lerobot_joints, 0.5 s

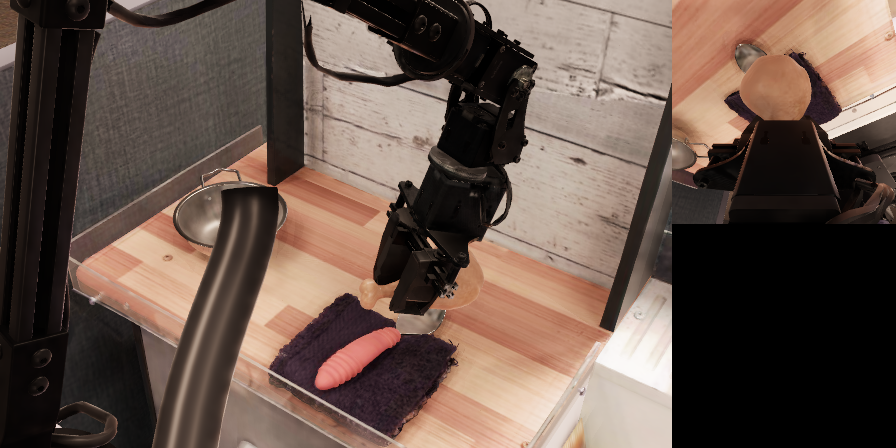R joints -10 18 16 6 75 22, 277 -29 71, -30 17 -94, -58 -82 3, 25. Camera -101 -259 453, 64 48 -60, 61 -80 0
{"j1.pos": -9.7, "j2.pos": 18.4, "j3.pos": 16.4, "j4.pos": 6.5, "j5.pos": 75.2, "j6.pos": 22.5, "grip.pos": 50}

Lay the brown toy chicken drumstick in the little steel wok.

{"j1.pos": 0.1, "j2.pos": 18.1, "j3.pos": 11.3, "j4.pos": 12.9, "j5.pos": 83.9, "j6.pos": 30.7, "grip.pos": 37}
